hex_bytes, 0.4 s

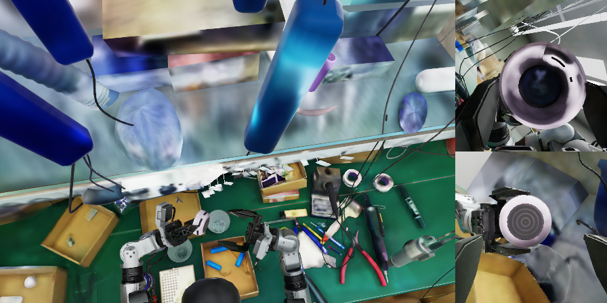R -22 830 237, -95 -29 14, 29 -60 75, 82. L -93 828 247, 87 -46 19, -30 -78 -54, 64. Camera 1053, -2 87 49, 100 2 0

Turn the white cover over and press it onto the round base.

7EA80184A83585A7D20007F47E68477AB8317CB5C8
